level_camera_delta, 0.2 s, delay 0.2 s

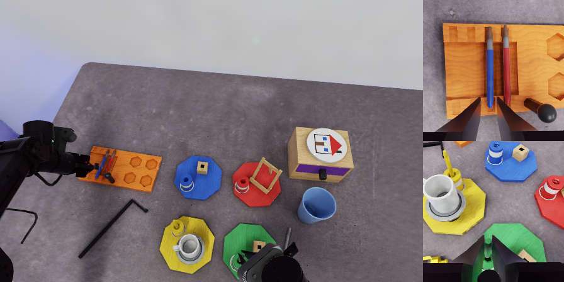R 65 633 85, -43 70 56, 79 0 61, 8. L -367 720 338, 23 92 31, 96 -17 -21, 16. Camera 782, -1 86 51, 100 1 0

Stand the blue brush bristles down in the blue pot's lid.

R502507500500501501492 L500500500500500500499
